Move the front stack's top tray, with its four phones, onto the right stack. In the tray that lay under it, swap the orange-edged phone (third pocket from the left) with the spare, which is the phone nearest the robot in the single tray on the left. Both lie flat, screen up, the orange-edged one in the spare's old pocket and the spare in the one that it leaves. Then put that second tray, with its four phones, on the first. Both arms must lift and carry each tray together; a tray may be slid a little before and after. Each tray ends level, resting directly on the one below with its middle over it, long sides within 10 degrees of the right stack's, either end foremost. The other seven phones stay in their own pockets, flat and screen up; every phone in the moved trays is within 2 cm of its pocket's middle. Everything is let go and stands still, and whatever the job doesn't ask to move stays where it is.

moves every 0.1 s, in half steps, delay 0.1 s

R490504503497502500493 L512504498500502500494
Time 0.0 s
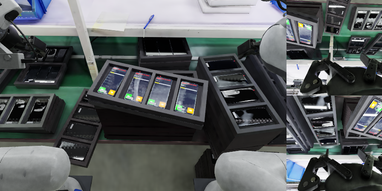C552 R591607368500586550400500500087e573566217 L409607372500587549400500500088e422566221

R479508506494502502493 L522508498500502500494
R451518516487504503488 L550516496498504501489
R428528525480508503494 L577520494497506500495
R426526526480508503495 L582518493499506498495
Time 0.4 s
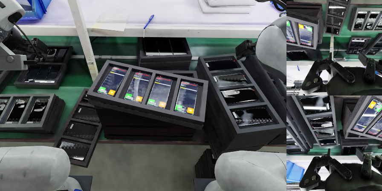C552 R588608369501587549400500501076e573564219 L412608371500588548400499501078e422566221

R421526530475508504494 L588520491499506498494
R419524534474508506493 L592522490500506497494
R412524534469510507495 L598524488500506497500
R427516530474508506500 L579518490
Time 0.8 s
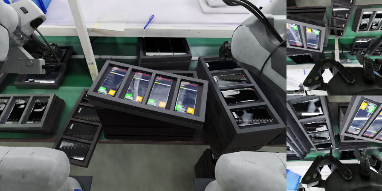C552 R577614372501591541400499505067e573558225 L423612370501589546400498506070e420567221

R425518532474508506493 L582518491500504497494
R421520533474510506493 L585520491500504497494
R412522534471510505500 L596522492500504497495
R426516529475508504500 L580520495
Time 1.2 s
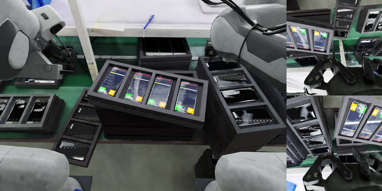C552 R567618376501595531400498508060e573551235 L435615369503590544400498510064e418567221

R423518531474508506494 L582522496500504497494
R418520532472510507494 L586524495499504496494
R408524533471512505500 L597526496497506497495
R423518528475510504500 L580522497
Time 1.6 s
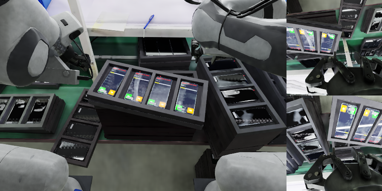C552 R555622379500598520401498513054e571545248 L448619367504590544401498513058e416565223

R420518531474510506493 L583524498497504497494
R417520531472510507493 L588524498497504497494
R409522534471510505495 L600526497497506497500
R423516528475508504500 L584520497
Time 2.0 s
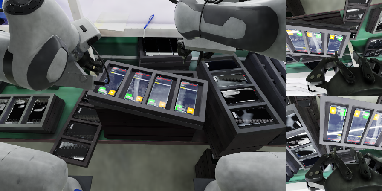C552 R546626383499599511401498517046e570541259 L457623367505590543401498516052e415562225

R420520531474510506494 L587518497497504497494
R415520532471510505494 L591518499496504495494
R407522534471512505494 L603518497495504497495
R421516530475510504500 L588514498495504497500
